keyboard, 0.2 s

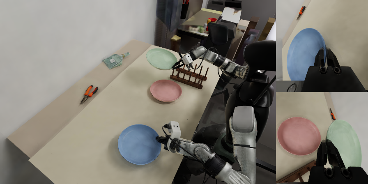R 201 600 823, -84 52 -15, -50 -65 58, 3. L 94 701 427, -53 62 59, 84 49 23, 4. Camera 753, 0 69 72, 100 0 0

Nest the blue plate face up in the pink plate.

R> x3 L> d22 r6 w45 i1 e11 x4
